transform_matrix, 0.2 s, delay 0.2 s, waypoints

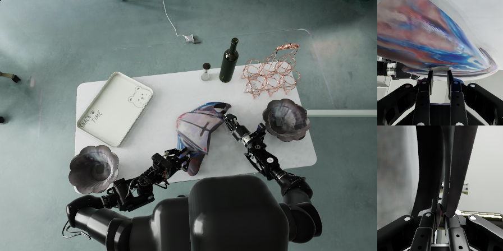R 479 -146 66, 86 47 -20, 19 6 98, 10. L 297 50 91, 59 -67 -46, 67 72 -19, 26. Camera 74 49 1166, 31 -1 -95, -8 -100 -1
right matrix: -0.473 0.189 0.860 0.479 0.880 0.063 0.471 -0.146 0.035 0.980 -0.196 0.066; gripper: 0.010
left matrix: -0.456 0.670 0.586 0.297 0.200 0.719 -0.666 0.050 -0.867 -0.187 -0.462 0.091; gripper: 0.026

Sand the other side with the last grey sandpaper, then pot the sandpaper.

right matrix: -0.476 0.211 0.854 0.475 0.879 0.077 0.471 -0.148 0.034 0.974 -0.222 0.056; gripper: 0.000
left matrix: -0.413 0.733 0.540 0.283 0.258 0.663 -0.702 0.032 -0.873 -0.151 -0.463 0.096; gripper: 0.000
